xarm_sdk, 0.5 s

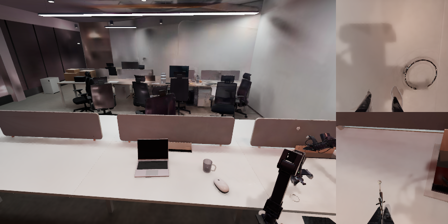R 584 -261 136, 60 41 -69, 28 -91 -30, 1. L 226 43 85, -1 -17 -98, -100 2 1, 19. Camera -681 869 976, 92 7 -38, 8 -100 0
right.set_servo_cartesian([583.9, -261.2, 136.2, -156.3, -41.3, 0.9])
right.set_gripper_position(12)
left.set_servo_cartesian([226.1, 43.2, 85.3, 179.5, -10.1, -90.8])
left.set_gripper_position(185)

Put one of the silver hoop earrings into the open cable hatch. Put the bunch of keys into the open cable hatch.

right.set_servo_cartesian([667.1, -381.7, 97.5, -173.9, -49.0, -1.1])
right.set_gripper_position(0)
left.set_servo_cartesian([196.6, 58.8, 67.2, 179.3, 1.0, -79.4])
left.set_gripper_position(197)
